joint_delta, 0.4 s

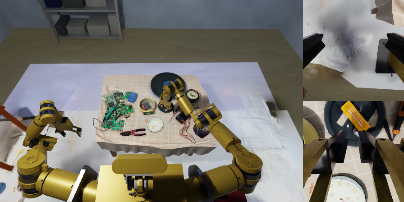R joints -26 89 66 -45 10 93 49, 614 -169 73, 28 -6 -96, -34 -94 -4, 17. L joints 34 50 -62 -114 -77 135 -70, 348 482 137, 0 0 -100, 0 -100 0, 91. Camera -143 -17 1248, 57 -3 -82, -2 -100 2

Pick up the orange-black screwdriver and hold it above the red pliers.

R422460454317500629664499
